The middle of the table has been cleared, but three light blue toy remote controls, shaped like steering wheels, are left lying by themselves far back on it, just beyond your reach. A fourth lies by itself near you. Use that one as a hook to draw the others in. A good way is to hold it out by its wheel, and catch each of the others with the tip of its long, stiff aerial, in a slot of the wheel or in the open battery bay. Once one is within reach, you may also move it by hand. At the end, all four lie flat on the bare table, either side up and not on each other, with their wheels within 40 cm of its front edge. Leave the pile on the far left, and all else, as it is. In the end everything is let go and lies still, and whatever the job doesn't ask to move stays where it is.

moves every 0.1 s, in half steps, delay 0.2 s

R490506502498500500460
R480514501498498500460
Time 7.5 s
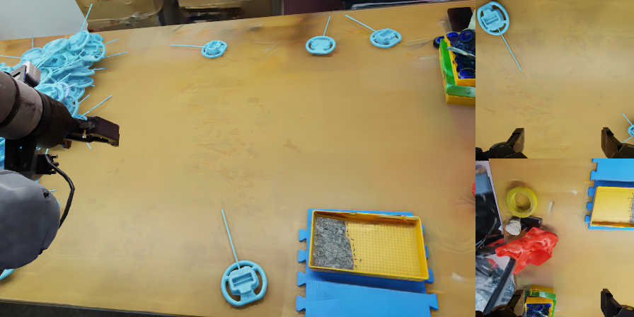C551 R602606331510587548401504514087 L417610354503588547400499509088

R452532504496496501460
R428550504492494499490
R390574508488490500460
R362594508486488498474
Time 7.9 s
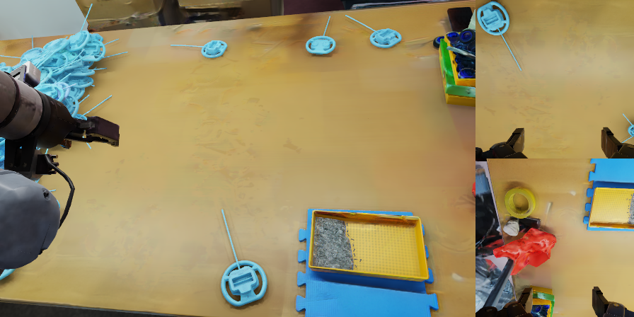C551 R599608331509588547401504513055 L417610354503588547400499509088

R340610510484486499482
R325618510482486499482
R317624511482486499500
R313628510480484499500
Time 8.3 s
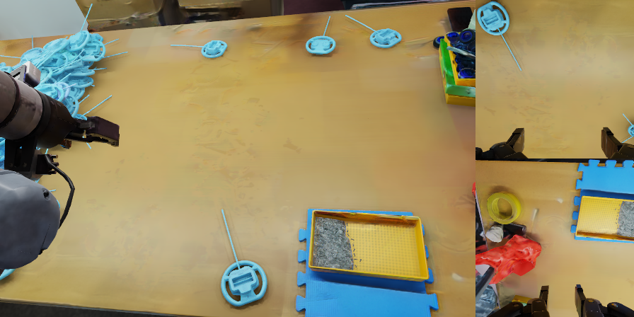C551 R582619332507591542400505507030 L417610354503588547400499509088

R311628510480484499500
R309630511480484499500
R309630511480484499500
R309630509480484499500
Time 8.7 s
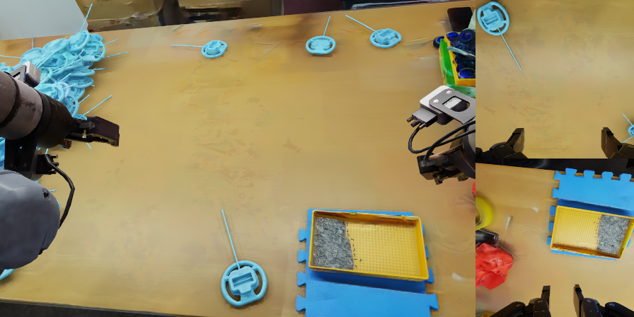C551 R560634334505594534400505500030 L417610354503588547400499509088

R309630509480484499500
R309630509480484499500
R309630509480484499500
R309630509480484499500
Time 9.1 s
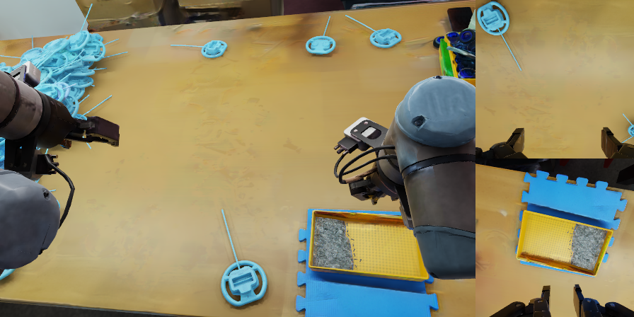C551 R537650336503596526400504493030 L417610354503588547400499509088

R309628511482484499500
R309628511482484499500
R309628511482484499500
R307628511480484499500
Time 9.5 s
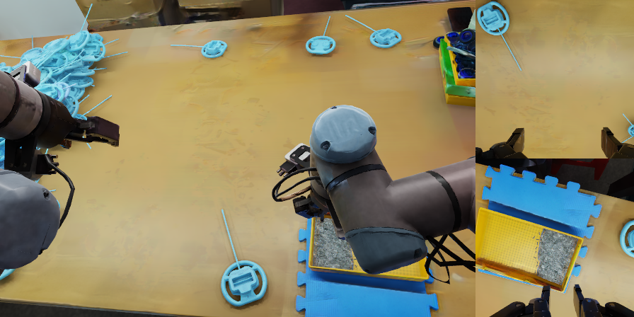C551 R514665337501598518401504486030 L417610354503588547400499509088

R309628511480484499500
R309628511480484499500
R321620509482486501500
R333614509484486501500
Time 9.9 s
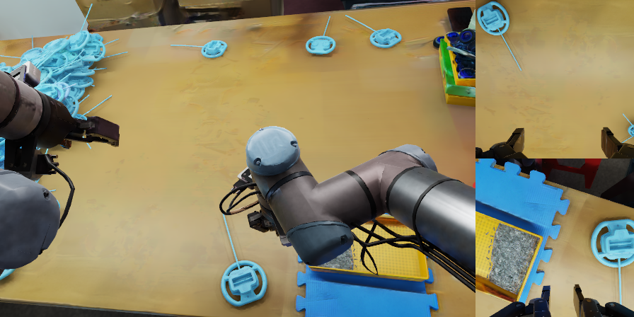C551 R491681339501600510402503479030 L417610354503588547400499509088

R357598507486488500500
R379584505488490500500
R410562505490492500500
R432546503492494499500
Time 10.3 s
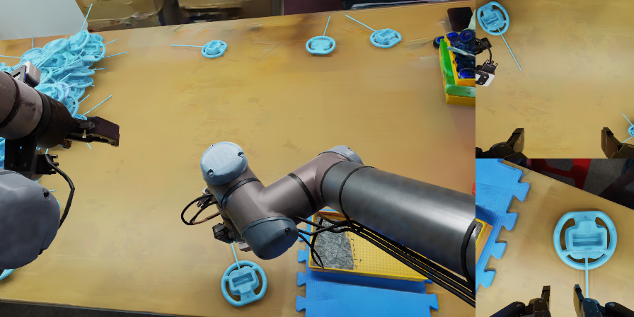C551 R472694340500600503404501474030 L417610354503588547400499509088

R458530503
R474518500
R486510500
R492506499
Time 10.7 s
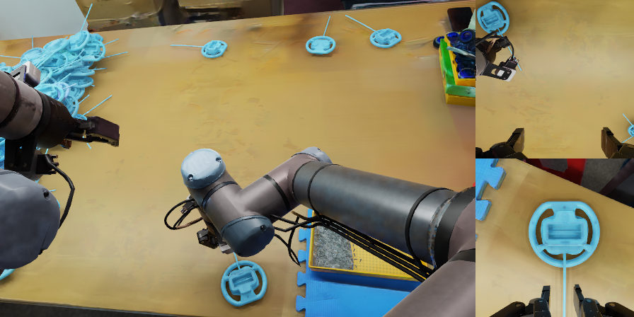C551 R465699341500600500404500471030 L417610354503588547400499509088

R496502501
hold
hold
hold
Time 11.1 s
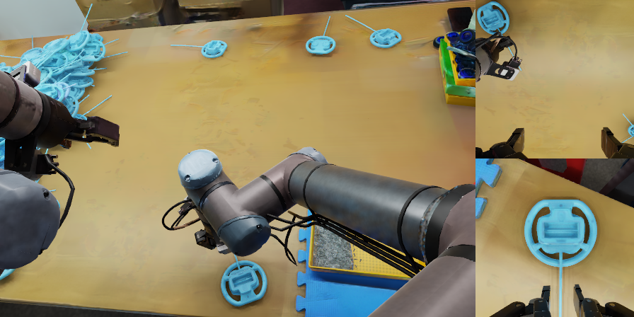C551 R464699341500600500404500471030 L417610354503588547400499509088

hold
R501510496
R503518491
R505536491
R505554491
R505556493
R503552495
R501536496500498500470
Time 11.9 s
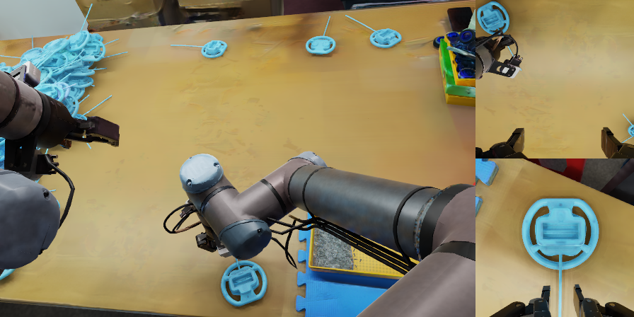C551 R464704340500600500404500471030 L417610354503588547400499509088

R502522498500498500470
R502512498500498500470
R502506498
R502504498500500500486
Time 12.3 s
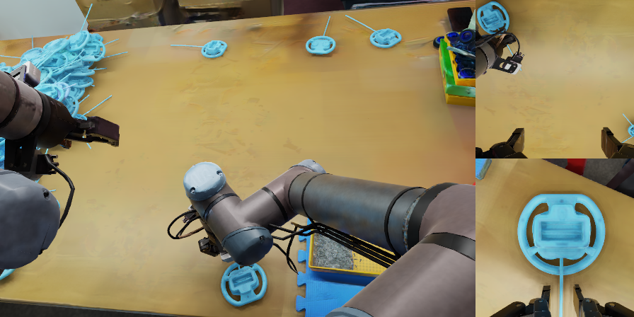C551 R464708340500600500404500471014 L417610354503588547400499509088

hold
hold
hold
hold
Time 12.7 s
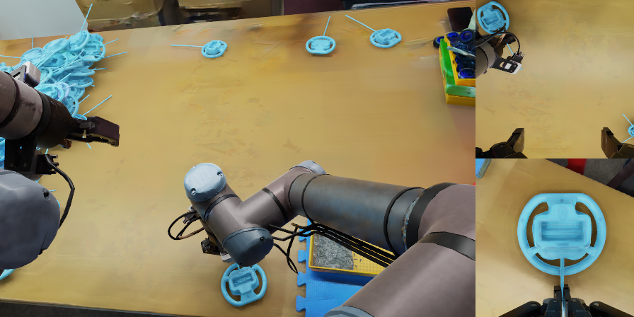C551 R464708340500600500404500470004 L417610354503588547400499509088

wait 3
R500488500 L504504501502504502464
R500476500 L507506505507508503464
R503442506500502500496 L518516509515520508464
R502408514500504502496 L527524516522532513490
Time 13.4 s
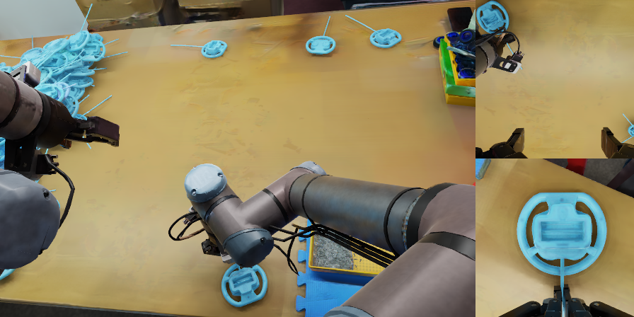C551 R464708339501600499404500471004 L417611354503588547400499510088

R514376546494518503496 L542538524533548519473
R524356575490532504496 L553548530542560524489
R539362615483552505496 L564556534549570527500
R552372646477568506496 L571560535555576529500
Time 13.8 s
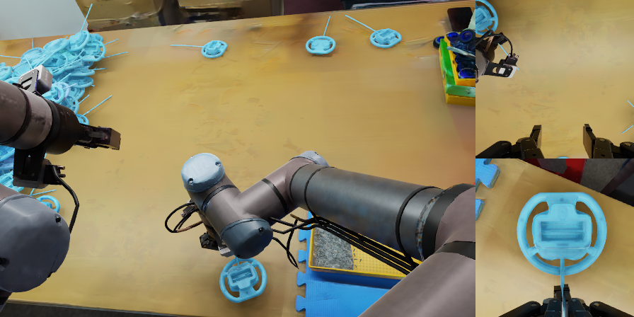C551 R465698342500600498403500475004 L421614357506583555403491524052

R560384671473578506496 L575564536558580531500
R566398684471586507496 L575564536560582531500
R570404691469588507496 L574566535560582533500
R572408693469590507496 L576566534560584533500
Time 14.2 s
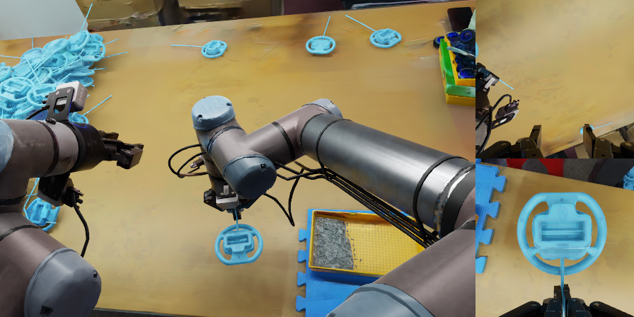C551 R471683359496599488400496503004 L429621362517570569417472549052

R568416681471584507496 L574568533560582533500
R564422670470578505496 L574566533560582533500
R556434645474566504496 L574566533562582532500
R547442624478556504496 L574566531562584532500
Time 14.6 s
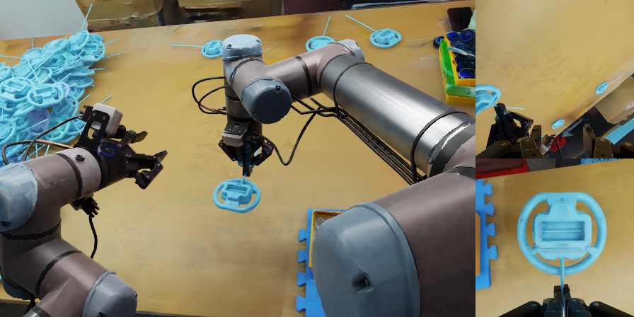C551 R479673381487597478408497539004 L439630366534556576443448564052

R535456594484544503496 L574566531562584532500
R528468570490532502496 L574568531562584532500
R518478546494520501496 L574568529560582533500
R511486529496512501496 L572568529560582531500
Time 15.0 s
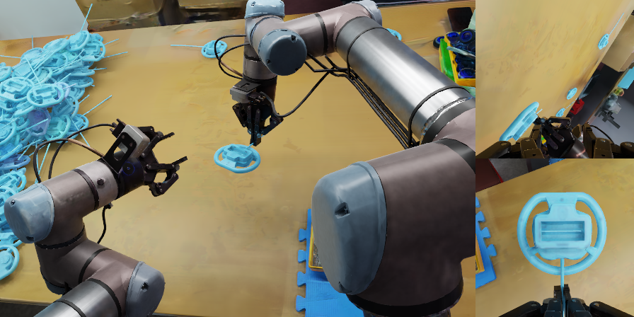C551 R484666395481594474419500559004 L448637371554543572474426563052

R507492515498506502496 L567562528557576529500
R504494510 L561558527553570526500
R503496506 L552550522544560521500
R503496504 L544542519537550518500
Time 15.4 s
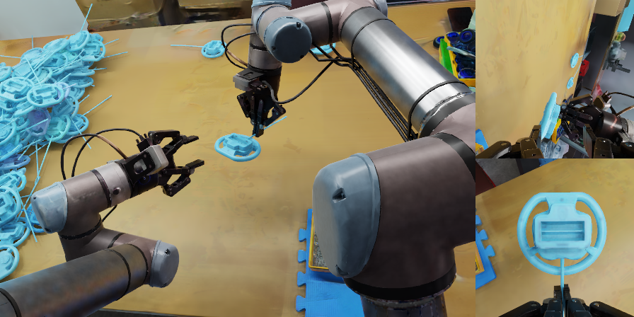C551 R485665398479594473422501562004 L457645374572535560504412547052

R501496504 L533532515529538514500
L524524510522528511500
L515514508513518506500
L509508505509510505500
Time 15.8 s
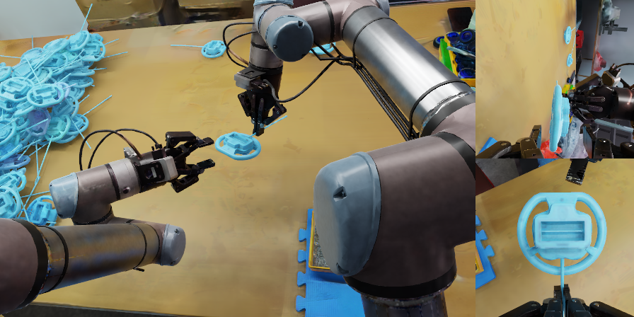C551 R486665399478594473422500563004 L462650376580532550518407531052

L505504503504506501500
hold
hold
hold
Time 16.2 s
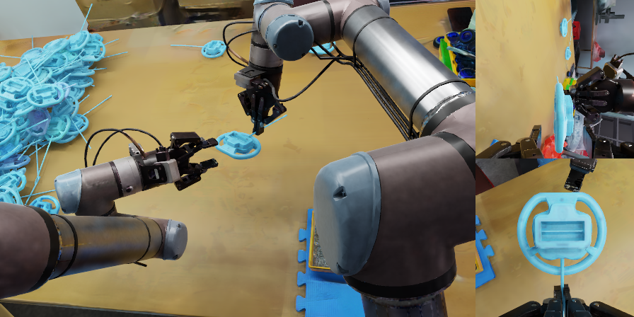C551 R485665399478594473422500563004 L463651377582532547521406527052

hold
hold
hold
hold
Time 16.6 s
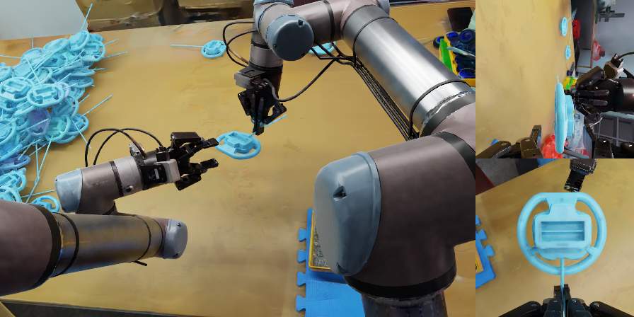C551 R486665399478594473422500563004 L463651377582532547521406527052

L507500503
L513502506500498502500
L533506515
L549510525501496504500
L557514529
L560516533
L551516528
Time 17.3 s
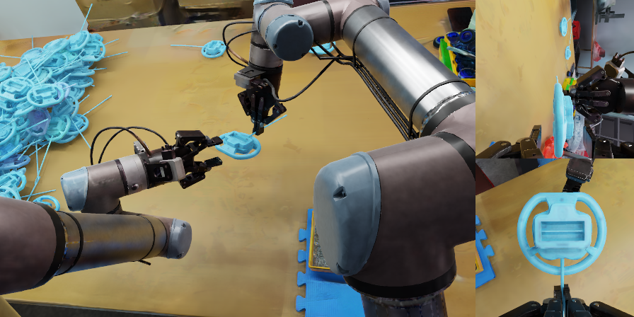C551 R485665399478594473422500563004 L467652379581533548522406527052

L542514524
L527510514500500502460
L515506508500500500460
L509502503500500500460
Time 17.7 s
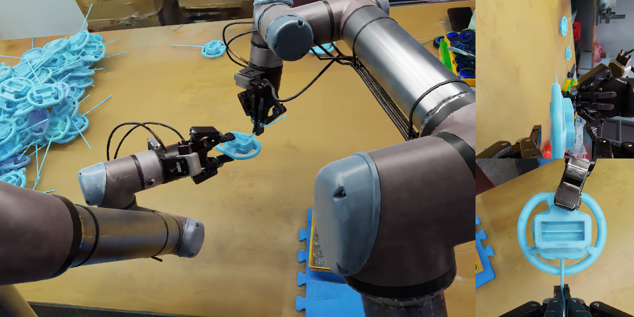C551 R485665399478594473422500563004 L473654382581533549522406527052

L504502501
L502500502500500500460
L502500500500500500471
L502500500500500500471
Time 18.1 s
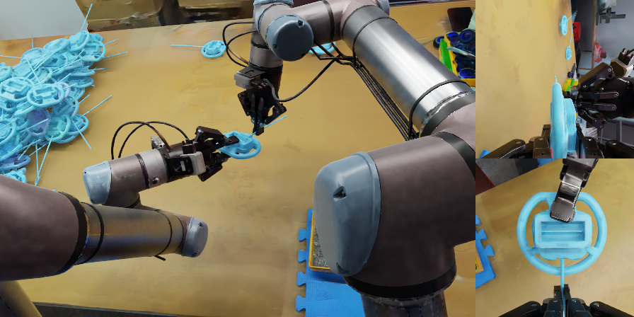C551 R485665399478594473422500563004 L474654383581533549522406527029

R500500498500500500532 L502500500500500500471
R500500500500500500532
R500498500500500500532
R500498500500500500532
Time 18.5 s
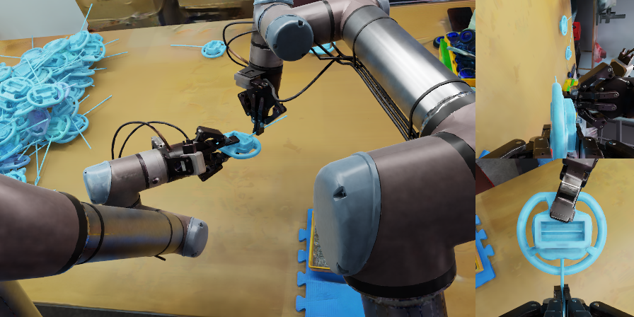C551 R486665399478594473422500563004 L474654383581533549522406527029

R502486502500500500518
R505476505
R514446514
R522418523
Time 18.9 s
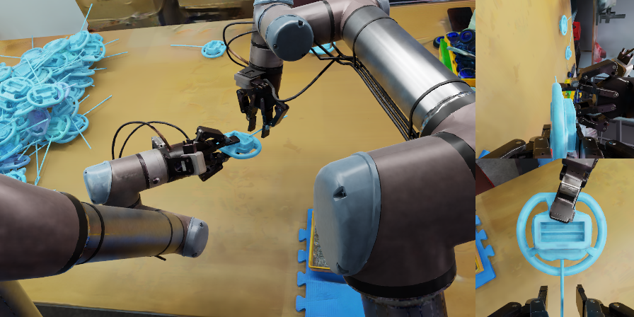C551 R486664399478594473422500563036 L474654383581533549522406527029

R546400519 L506500509498498500490
R567390511 L511502518498496502490
R605404485 L531502544494492503490
R635420460 L547504567490488504490
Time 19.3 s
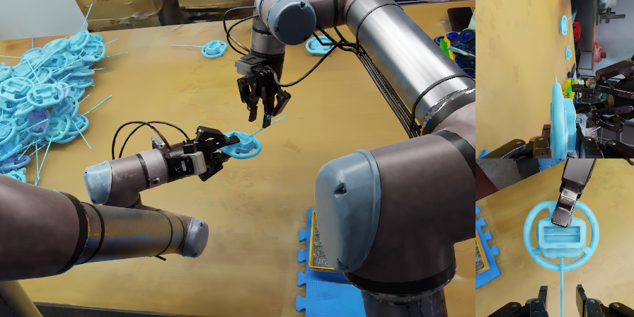C551 R489655401478594473422500563036 L475654383581533549522406527029

R662436437 L574504604485482507490
R679454418 L592504631481478507490
R690462408 L608506653479474509490
R695468403 L616506668477472510490
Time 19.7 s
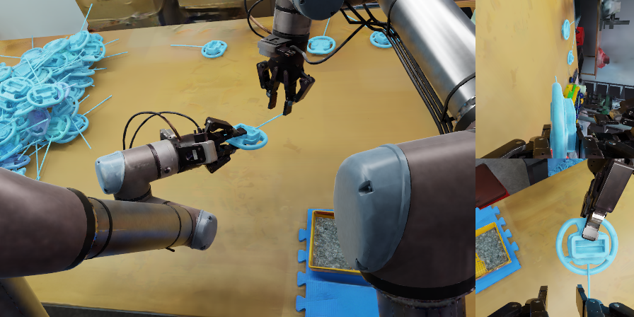C551 R505646396478594473422500563036 L481655392577537552523408532029

R697470401 L622506675477472510490
R698472399 L624508678477472510490
R696472399 L625508680477472510490
R694472400 L625508680477472510490
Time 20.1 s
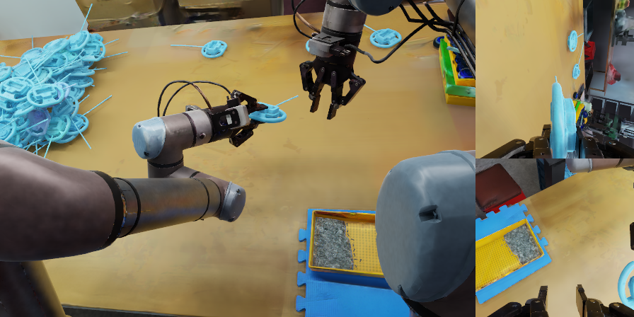C551 R529642385478594473422500563036 L495655413569545556522412543029

R681474406 L623510683477472510490
R668476412 L621510683477472510490
R644480426 L619510681479472509490
R621482436 L617512682479472509490
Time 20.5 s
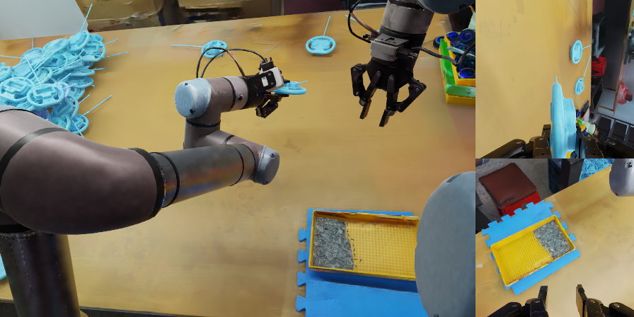C551 R552639373478594473422500563036 L510656435561553559519418554029

R592486453 L608512669481474507490
R569488464 L598512656481476507490
R545492477 L582510633483480507490
R526494486 L569510612487484506490
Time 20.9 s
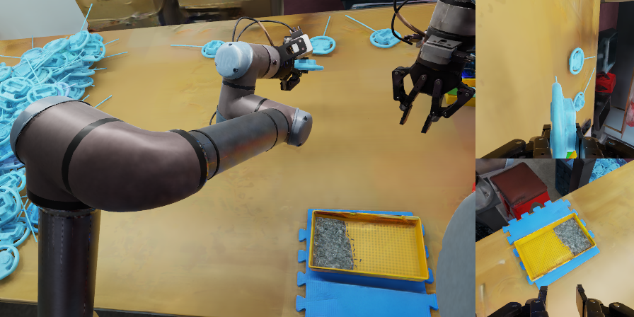C551 R565637366478594473422500563036 L524657457552560561515423562029

R515496492 L552508585488488504490
R507496495 L539506563492492503490
R504498497 L524504539494494501490
R504498497 L514504522
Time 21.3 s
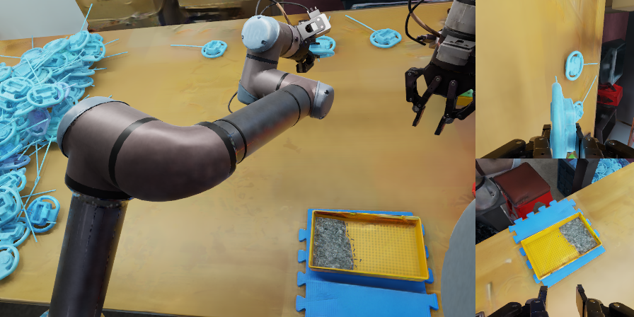C551 R568637365478594473422500563036 L532658470546565561513427567029

L508504511
L503502506
L503502504
hold
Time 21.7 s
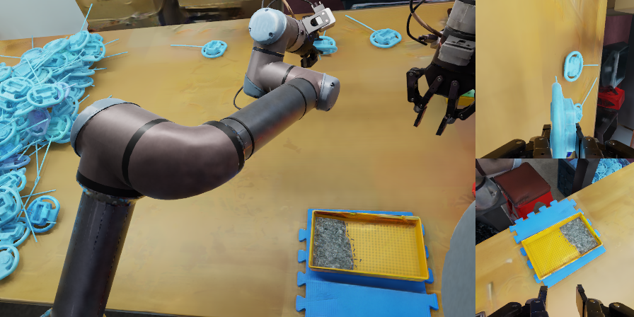C551 R569637364478594473422500563036 L533659472545565560512428569029

hold
hold
hold
hold
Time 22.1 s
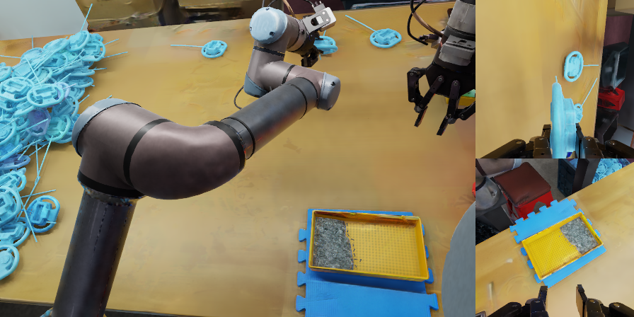C551 R569636364478594473422500563036 L533659473545566560512428569029

L497500507
L494500515
L490498540
L484496563498502500490
L479494584
L476492599496502501490
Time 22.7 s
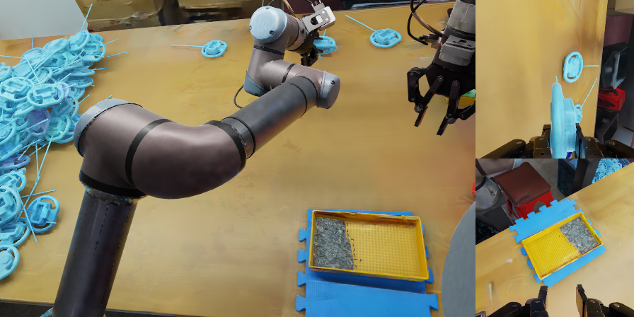C551 R569636364478594473422500563036 L533659475545566560512429569029

L475492597
L476492591496500501490
L481494572
L485496555
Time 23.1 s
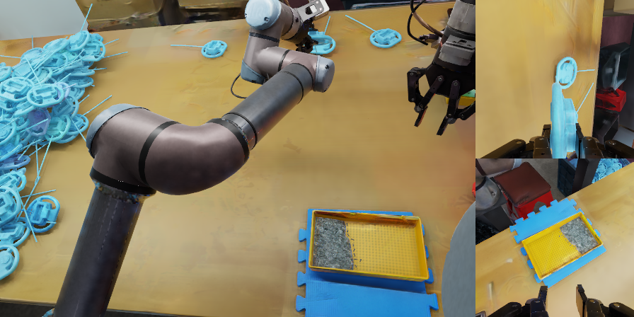C551 R569636364478594473422500563036 L531658487546567559513430570029

L489498534
L493498521
L496500511
L497500507
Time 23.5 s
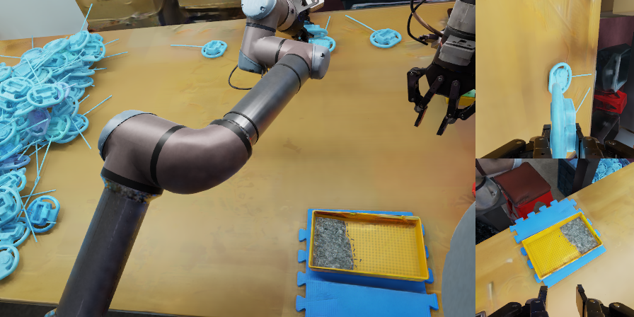C551 R569636364478594473422500563036 L529657493545567558512430571029

hold
hold
hold
hold
